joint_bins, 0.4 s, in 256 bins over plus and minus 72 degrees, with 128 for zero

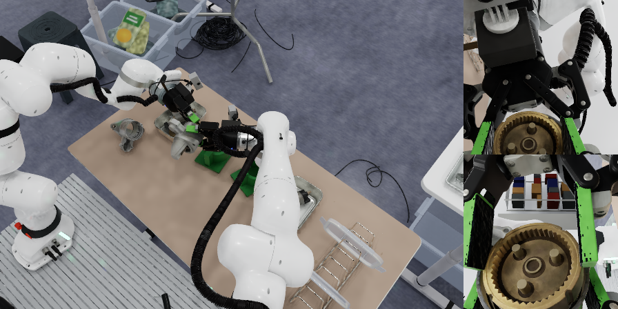R joints 12 42 23 -83 73 93 -32, 479 135 221, -56 83 -1, 5 3 -100, 77. L joints 27 21 -29 -115 -77 90 58, 528 137 227, -21 -98 1, -24 6 97, 62. Camera -37 -475 1303, 42 35 -83, 64 -77 0

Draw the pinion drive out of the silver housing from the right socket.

133 123 128 130 121 141 106 103 131 122 129 131 134 125 145 61
